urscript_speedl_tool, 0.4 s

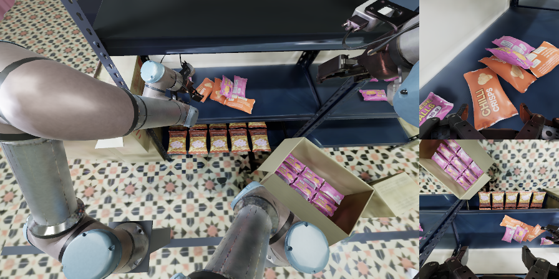R 311 323 318, -1 89 46, -100 0 -2, 87. L -54 692 591, 46 79 40, 56 9 -82, 88. Camera 747, 1 90 43, 100 -1 0

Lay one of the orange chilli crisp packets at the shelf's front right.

speedl(in_tool([0.000, 0.000, 0.000, 0.00, 0.00, 0.00]), a=5) # right
rq_move(0) # right
speedl(in_tool([-0.007, -0.003, 0.022, 0.18, 0.26, -0.30]), a=5) # left
rq_move(0) # left
